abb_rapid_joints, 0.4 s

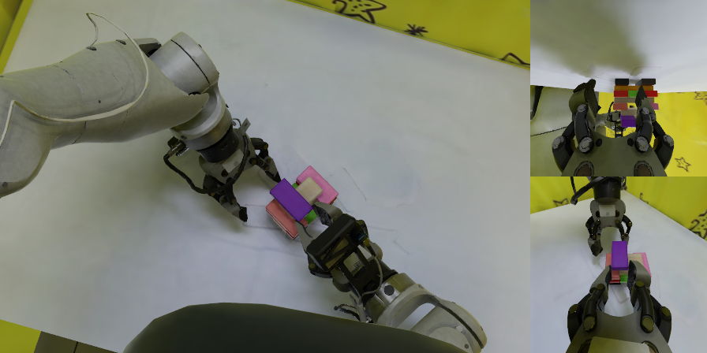R joints -100 -71 70 -106 -85 -29 9, 340 -12 88, 56 77 -32, 81 -59 0, 28. L joints -1 -76 51 -59 -118 39 -38, 369 68 33, -35 -51 -79, 82 -57 0, 65. Camera 188 18 1022, 21 4 -98, 21 -98 0
T_ROB_R: MoveAbsJ [-100.5,-70.7,69.8,-106.0,-85.2,-29.0,9.5], vmax, fine, tool0;
T_ROB_R: g_MoveTo 27.8;
T_ROB_L: MoveAbsJ [-0.6,-76.1,50.7,-58.9,-118.3,39.1,-37.7], vmax, fine, tool0;
T_ROB_L: g_MoveTo 64.6;

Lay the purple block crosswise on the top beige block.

T_ROB_R: MoveAbsJ [-100.5,-70.6,69.9,-105.9,-85.3,-29.0,9.4], vmax, fine, tool0;
T_ROB_R: g_MoveTo 19.9;
T_ROB_L: MoveAbsJ [-0.3,-76.3,51.1,-58.4,-118.3,39.0,-38.2], vmax, fine, tool0;
T_ROB_L: g_MoveTo 64.2;
